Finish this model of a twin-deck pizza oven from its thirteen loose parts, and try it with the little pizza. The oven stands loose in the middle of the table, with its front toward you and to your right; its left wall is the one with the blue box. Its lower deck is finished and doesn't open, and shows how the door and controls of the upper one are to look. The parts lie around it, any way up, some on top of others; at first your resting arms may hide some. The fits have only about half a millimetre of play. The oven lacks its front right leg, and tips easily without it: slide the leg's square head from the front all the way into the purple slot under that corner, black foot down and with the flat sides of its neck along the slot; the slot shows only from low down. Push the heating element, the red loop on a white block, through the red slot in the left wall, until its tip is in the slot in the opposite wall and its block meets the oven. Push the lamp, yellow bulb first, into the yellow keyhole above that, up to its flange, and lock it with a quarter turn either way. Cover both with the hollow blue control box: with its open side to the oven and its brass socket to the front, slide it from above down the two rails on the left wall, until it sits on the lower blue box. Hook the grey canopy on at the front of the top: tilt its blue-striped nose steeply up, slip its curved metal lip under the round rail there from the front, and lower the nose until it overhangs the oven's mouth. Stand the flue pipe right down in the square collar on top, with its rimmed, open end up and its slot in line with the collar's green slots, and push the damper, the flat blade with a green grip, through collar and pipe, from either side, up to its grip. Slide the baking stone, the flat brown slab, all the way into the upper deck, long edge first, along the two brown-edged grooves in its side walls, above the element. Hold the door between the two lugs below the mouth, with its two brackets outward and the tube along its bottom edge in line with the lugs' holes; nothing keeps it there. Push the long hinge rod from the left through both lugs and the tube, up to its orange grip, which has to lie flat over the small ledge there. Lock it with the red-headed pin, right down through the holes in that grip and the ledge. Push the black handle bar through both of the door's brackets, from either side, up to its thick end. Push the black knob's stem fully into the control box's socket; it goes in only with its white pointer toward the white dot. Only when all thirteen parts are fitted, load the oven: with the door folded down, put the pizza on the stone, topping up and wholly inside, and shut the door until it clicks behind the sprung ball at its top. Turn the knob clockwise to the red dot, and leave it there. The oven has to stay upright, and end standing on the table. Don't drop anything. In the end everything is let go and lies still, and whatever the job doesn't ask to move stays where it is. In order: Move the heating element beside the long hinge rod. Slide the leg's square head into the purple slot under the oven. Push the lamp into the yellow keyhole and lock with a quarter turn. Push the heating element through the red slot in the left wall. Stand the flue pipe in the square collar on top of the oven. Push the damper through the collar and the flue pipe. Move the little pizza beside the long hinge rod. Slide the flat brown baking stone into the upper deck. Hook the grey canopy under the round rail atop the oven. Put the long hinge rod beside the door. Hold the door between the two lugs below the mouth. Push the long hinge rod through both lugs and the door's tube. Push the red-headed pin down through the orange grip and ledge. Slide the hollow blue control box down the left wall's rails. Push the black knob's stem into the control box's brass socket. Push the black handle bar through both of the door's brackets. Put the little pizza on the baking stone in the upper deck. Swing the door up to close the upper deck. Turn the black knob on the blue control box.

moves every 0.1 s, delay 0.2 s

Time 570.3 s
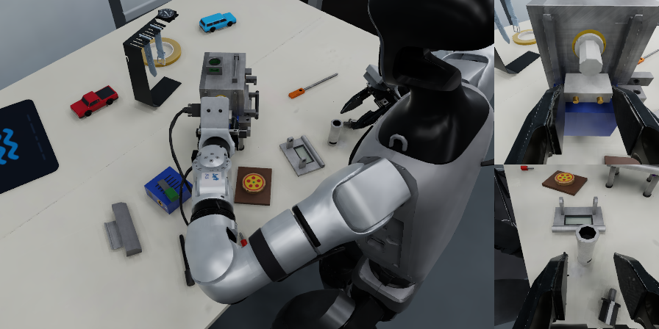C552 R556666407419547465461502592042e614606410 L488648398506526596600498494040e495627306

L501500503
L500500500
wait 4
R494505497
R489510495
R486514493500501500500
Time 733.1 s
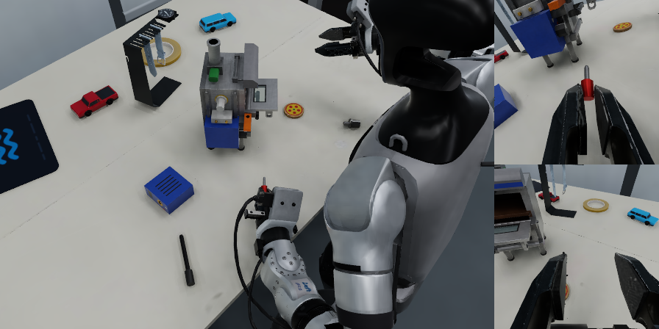C552 R540641440407528524525502597044e620623402 L511662367493515599594534501010e535639282

L513486517508515515490
L513487516508515516490
L513487515508516516490
L513488513507516516490
L513488512506515516490
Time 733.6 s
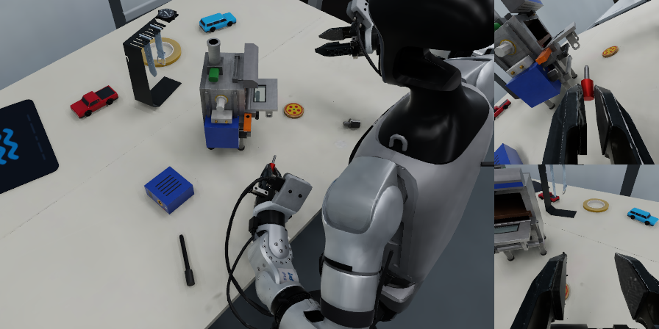C552 R540641440407528524525502597044e620623402 L516655375513503599582556488010e528643288

L512489511506515516490
L511489511506515517490
L511490509506515517490
L511491509505514517490
L510492508505514517490
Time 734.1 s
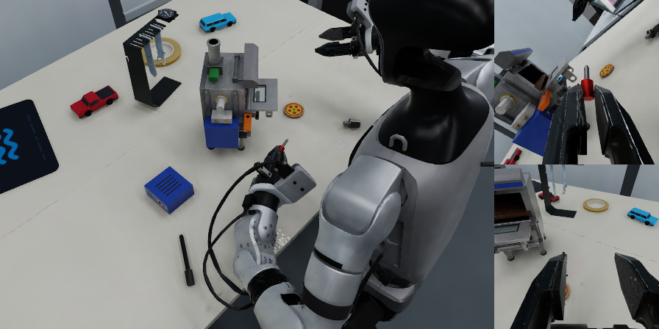C552 R540641440407528524525502597044e620623402 L521649379534499594561576479010e520645294

L509492508505514518490
L507493507504514518490
L507493506504513518490
L506494506504513519490
L505495506504513519490
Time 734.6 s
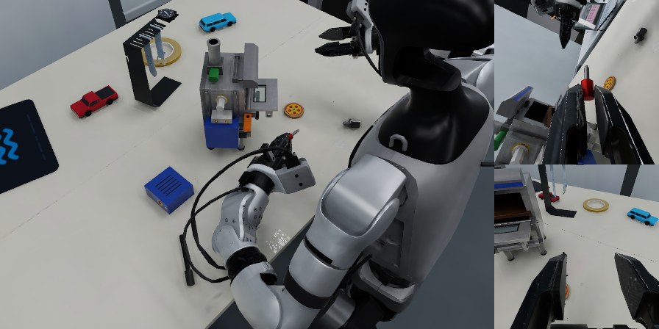C552 R540641440407528524525502597044e620623402 L525646382552504585534591475010e512645301

L503495505503512519490
L503496505503512519490
L501496505503511520490
L500496505503511520490
L499497505502510520490
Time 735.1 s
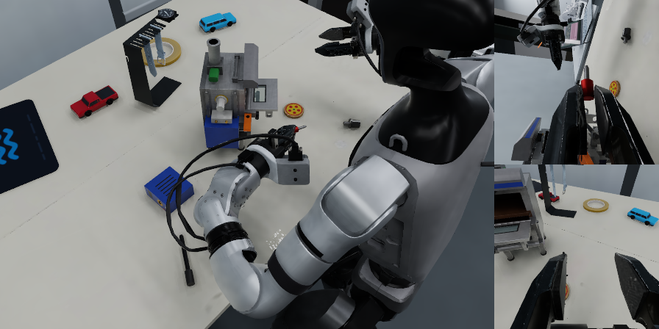C552 R540641440407528524525502597044e620623402 L528644384565517574502597476010e504642308

L497497506502510520490
L496497506502509521490
L494497505502509521490
L493497505502508521490
L492497506502508521490
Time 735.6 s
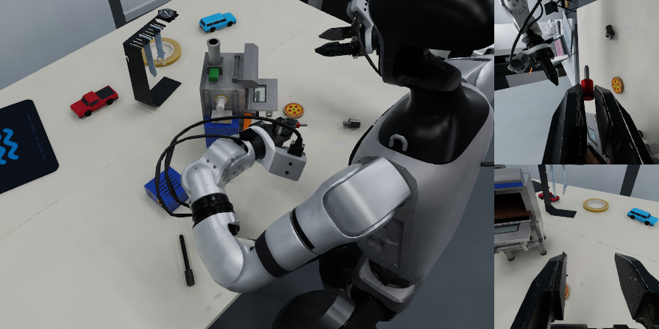C552 R540641440407528524525502597044e620623402 L529644385568536564469593481010e498637315

L491497507501507521490
L489496507501507522490
L488496507501507522490
L487496507502506522490
L486496507501505522490
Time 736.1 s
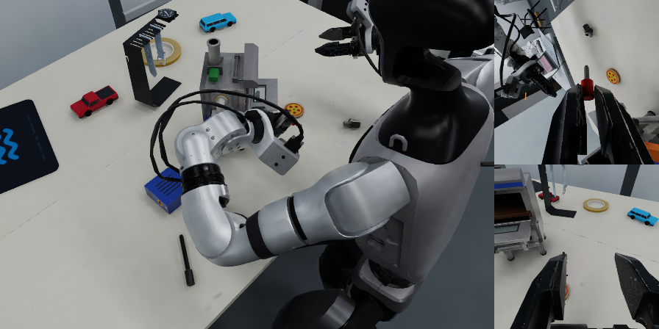C552 R540641440407528524525502597044e620623402 L526645386561556556439578489010e494630322

L485494508501505522490
L484493508501505522490
L482493508502504522490
L482493509502503523490
L481491510502503523490e496473511
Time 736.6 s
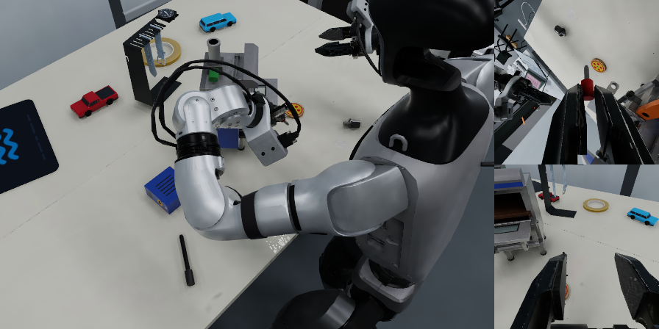C552 R540641440407528524525502597044e620623402 L521645387545573551416555496010e491622328

L480490511501502523490e497471510
L479491510501502523490
L480491511501501523490
L479490511502500523490
L484490510502499516490
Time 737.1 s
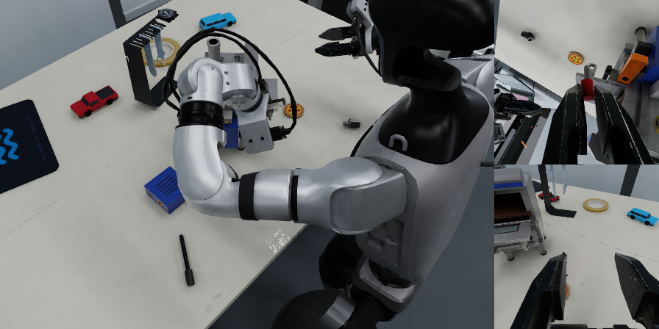C552 R540641440407528524525502597044e620623402 L513644390521585549403523501010e490613332

L486491510502499513490
L487491511503499513490e501482504
L486491512503499513490e501481504
L488492510503499510490
L493496508502499505490
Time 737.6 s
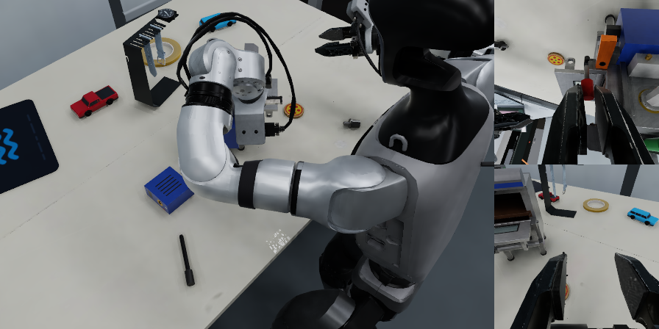C552 R540641440407528524525502597044e620623402 L507644392504587549400503502010e490609335

L496496507503499503490
L496496507503499502490
L497496506503499502490
L496496506503499502490e500493498
L497494506504499502490e500492498
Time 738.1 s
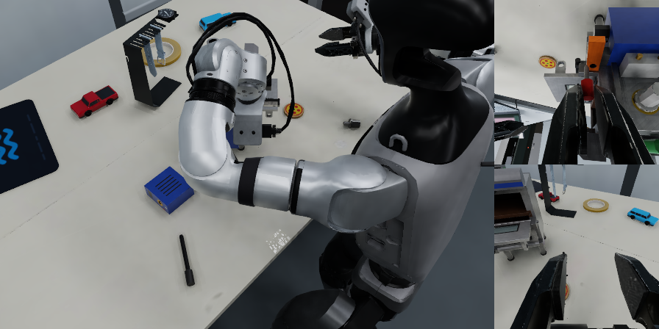C552 R540641440407528524525502597044e620623402 L506647393501588548400500502010e490608335

L496493506503498502490
L496490507504498502490
L495489506503499502490
L496489506503499502490
L495489506503499502490
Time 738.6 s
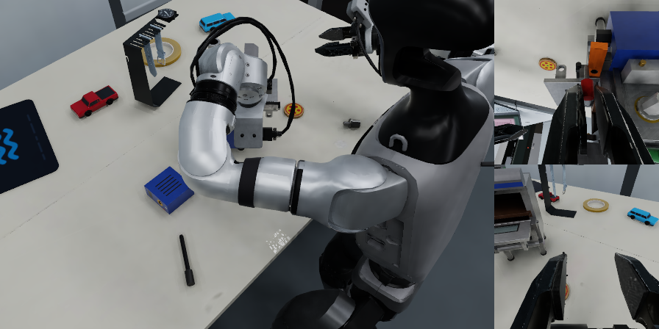C552 R540641440407528524525502597044e620623402 L507648392501588548400500502010e490607334

L496492505503499501490
L497495504
L499496503
L499498501
hold
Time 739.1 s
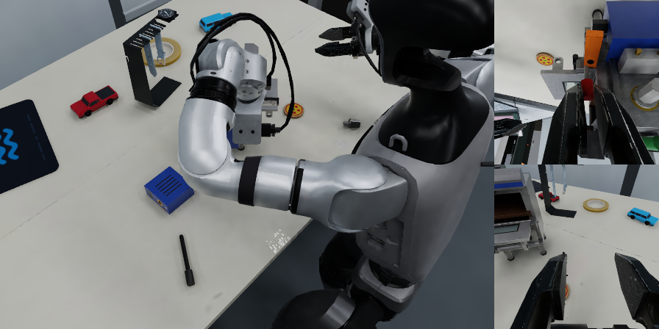C552 R540641440407528524525502597044e620623402 L506646394499587550400498501010e490606335

hold
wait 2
L499501501
L497501501501500501490
L497502501
L499504500
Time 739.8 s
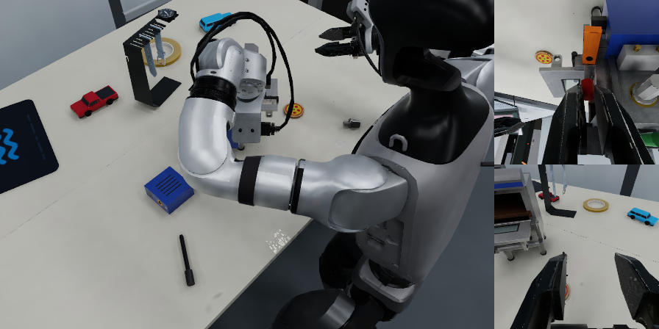C552 R540641440407528524525502597044e620623402 L505645394499586551400498501010e490606335

L500505499
L501504499
L501504500
L501505500e500497498
L501505499e500497498
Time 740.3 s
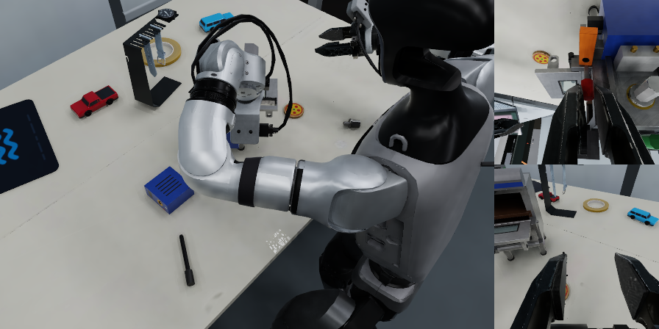C552 R540641440407528524525502597044e620623402 L505646395498586551400497501010e490607334

L501505499
L501504499
L500503499
L501503499
L500503499
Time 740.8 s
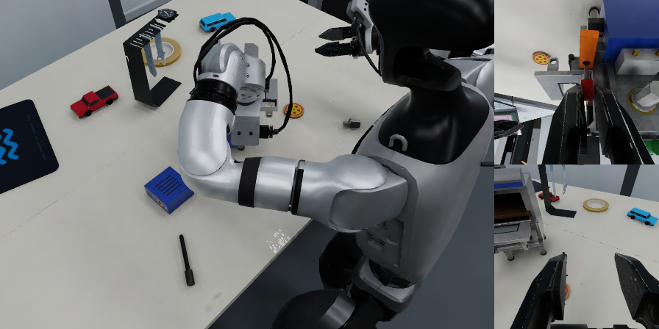C552 R540641440407528524525502597044e620623402 L505647395498586552400497501011e490606334

L500504499
L500504499
L500503499
L500502500
L500503500
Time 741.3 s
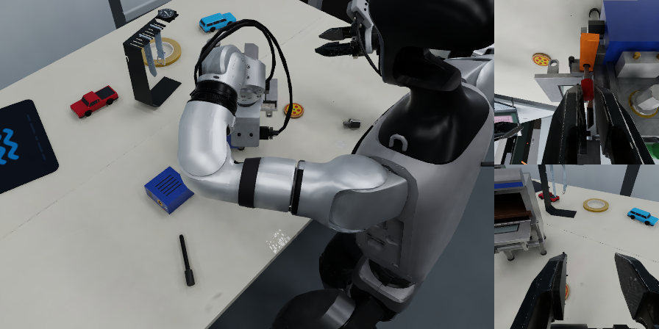C552 R540641440407528524525502597044e620623402 L505648394498586551400497501011e490607334

L500504500
L501505500
L500505500
L501505500
L501504500
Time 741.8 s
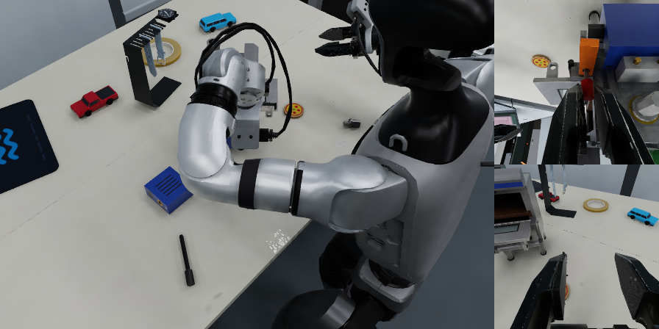C552 R540641440407528524525502597044e620623402 L505649394498586551400497501011e490608333

L501505501
L501506500
L501506500
L501505500
L500503500
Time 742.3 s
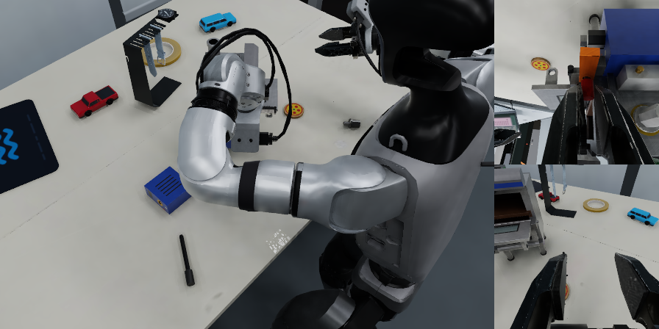C552 R540641440407528524525502597044e620623402 L505652394498586551400497501011e490609333

L500502501
L501503500
L501503500
L501503500
L500500500
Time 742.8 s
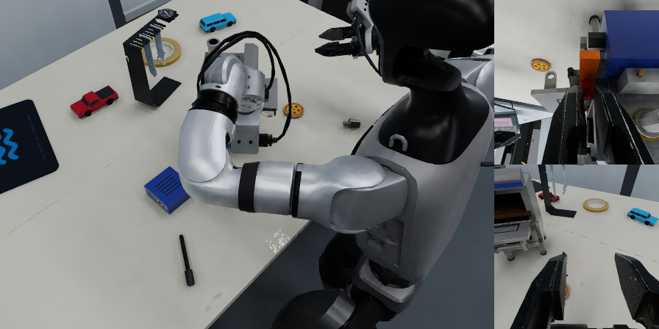C552 R540641440407528524525502597044e620623402 L505652394498586551400497501011e490610333

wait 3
L500500500500500500514
L500500500500500500512
L500500500500500500508
hold
hold
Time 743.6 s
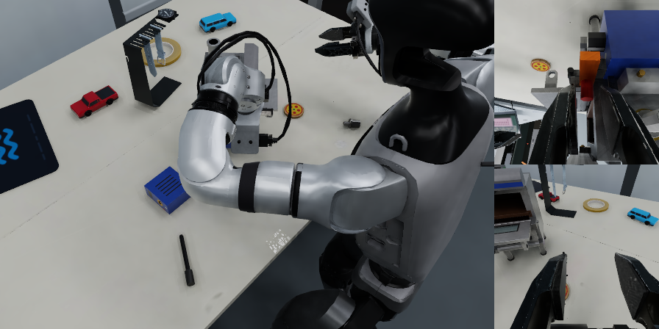C552 R540641440407528524525502597044e620623402 L505652394498586551400497501021e490609333

hold
L500498499
L500496498
L500491495
L501487493
L502482491
L503480489
L498487485499496499500
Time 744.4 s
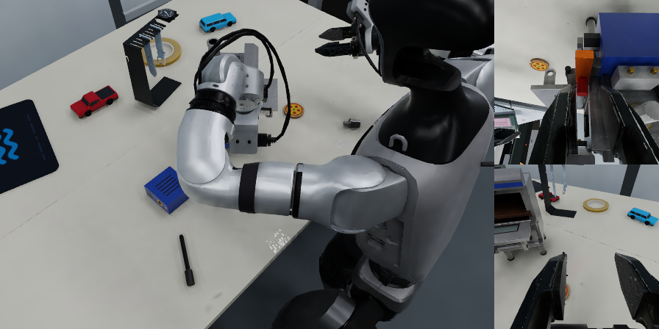C552 R540641440407528524525502597044e620623402 L504649392497586551400497500021e489608331

L495496482497492498500
L488504480495487497500
L482509480495484496500
L476514481494482496519
L473517481493480495519
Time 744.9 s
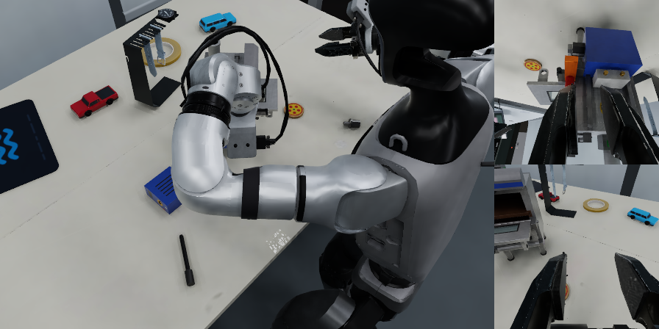C552 R540641440407528524525502597044e620623402 L499647385491588547401497486021e489605325

L470518482493479495525
L468519481493478495516
L467520482493478496523
L467521483493478496516
L478515488495485497508
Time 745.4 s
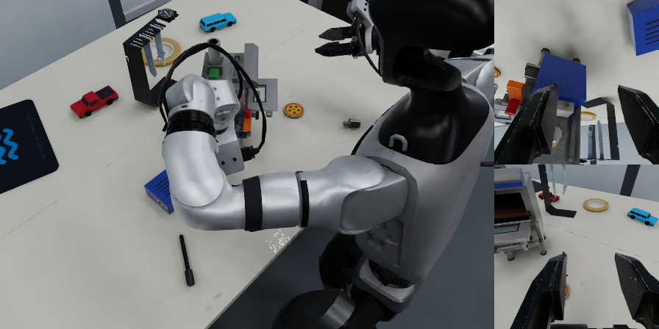C552 R540641440407528524525502597044e620623402 L486654377483593533410499457061e489606321

L478515489496486497511
L478516490496486497511
L477516490496486498506
L479515491496488499500
L483514493497491499500
